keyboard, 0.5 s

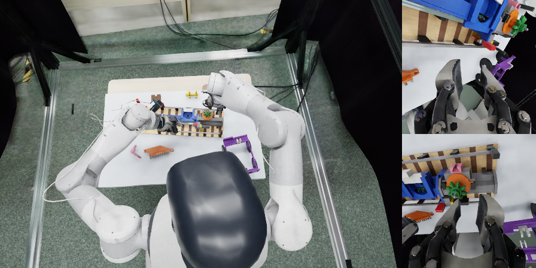R 63 1093 513, -7 99 8, 98 8 -17, 23. L -101 1120 437, 64 75 15, 68 -65 35, 26. Camera 1235, 0 94 34, 100 0 0

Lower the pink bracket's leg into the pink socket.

R> d54 r20 s13 i8 q2 j4 L> a35 f9 s21 k5 q5 j7 x1
